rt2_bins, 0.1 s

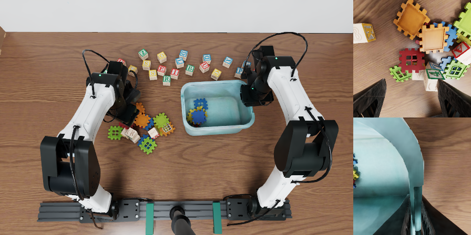R 363 -244 103, -2 1 -100, 6 -100 -1, 13. L 313 212 95, -2 1 -100, -46 -89 0, 69. Camera 20 37 893, 35 -2 -94, -1 -100 2

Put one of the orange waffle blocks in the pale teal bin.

0 128 128 128 128 128 128 240 132 119 126 130 128 133 77
